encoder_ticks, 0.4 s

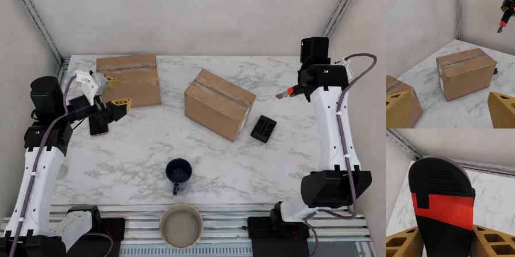R joints 0 89 101 -67 29 66, 369 -392 316, 49 -49 -72, -87 -34 -36, 39. L joints 4 61 60 -18 56 17, 299 179 362, 56 -81 -16, -82 -57 -2, 67. Camera -157 6 973, 49 -3 -87, -1 -100 3
2049,3060,3197,1289,2373,2796,39,2091,2737,2731,1848,2684,2243,67

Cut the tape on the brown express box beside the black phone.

2127,3131,3299,1360,2445,2648,0,2090,2736,2739,1816,2700,2254,66
